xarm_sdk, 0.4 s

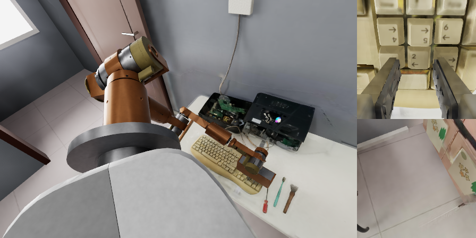R 698 -444 173, 67 -1 -74, 1 -100 2, 84. L 461 265 45, 1 0 -100, 40 -92 1, 20. Base. Head 65 56. Camera 133 54 952, 15 65 -74, 89 -41 -18
right.set_servo_cartesian([698.1, -444.0, 172.8, 178.3, -42.0, 1.5])
right.set_gripper_position(847)
left.set_servo_cartesian([460.8, 265.4, 45.2, 179.7, -0.5, 23.3])
left.set_gripper_position(207)
base.move(0.0, 0.0, 0.0)
head.move(65.2, 55.5)

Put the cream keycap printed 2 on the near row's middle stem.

right.set_servo_cartesian([698.3, -443.8, 173.0, 178.3, -42.0, 1.5])
left.set_servo_cartesian([474.3, 271.6, 83.0, 180.0, -0.1, 23.2])
left.set_gripper_position(319)
head.move(65.1, 55.5)
